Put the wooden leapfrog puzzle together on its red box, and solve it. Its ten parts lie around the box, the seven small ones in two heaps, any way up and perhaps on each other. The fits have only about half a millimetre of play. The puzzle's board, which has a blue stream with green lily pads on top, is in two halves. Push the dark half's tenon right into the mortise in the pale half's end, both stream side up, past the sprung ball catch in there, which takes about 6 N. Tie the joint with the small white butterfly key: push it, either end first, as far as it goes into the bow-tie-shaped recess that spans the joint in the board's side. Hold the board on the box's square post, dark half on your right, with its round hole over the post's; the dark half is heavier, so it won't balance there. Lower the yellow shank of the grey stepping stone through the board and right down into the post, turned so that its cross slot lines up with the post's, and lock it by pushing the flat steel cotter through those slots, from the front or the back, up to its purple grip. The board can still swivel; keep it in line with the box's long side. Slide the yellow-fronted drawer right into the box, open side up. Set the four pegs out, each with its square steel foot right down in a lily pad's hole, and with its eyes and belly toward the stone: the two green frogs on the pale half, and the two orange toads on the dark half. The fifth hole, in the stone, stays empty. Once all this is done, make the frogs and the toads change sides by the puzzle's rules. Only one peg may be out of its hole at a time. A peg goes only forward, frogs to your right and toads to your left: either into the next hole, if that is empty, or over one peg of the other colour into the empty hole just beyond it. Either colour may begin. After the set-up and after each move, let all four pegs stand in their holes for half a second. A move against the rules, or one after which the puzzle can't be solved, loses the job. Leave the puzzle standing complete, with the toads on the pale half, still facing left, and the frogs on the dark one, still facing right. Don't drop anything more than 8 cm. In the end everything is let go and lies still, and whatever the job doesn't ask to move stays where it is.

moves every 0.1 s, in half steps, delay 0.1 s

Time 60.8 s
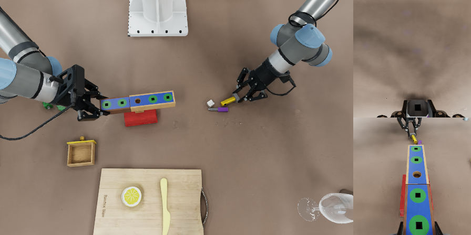C567 R451679332564576511516500401049 L565698353449582475542499409036

L502356500
L502384500
L502418500
L502452502
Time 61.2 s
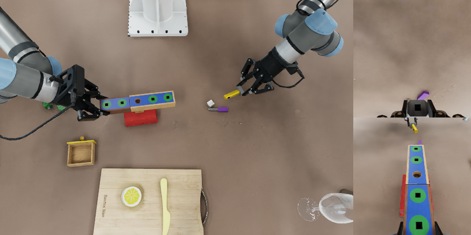C567 R451679332564576511516500401049 L565684353449582475543499409036

L502476502
L502488500
L502494500
hold
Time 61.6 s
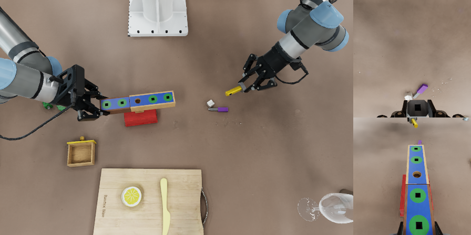C567 R451679332564576511516500401049 L566679354449582475542499409036

hold
L500504500
L500504500
L500504500
L498504500
hold
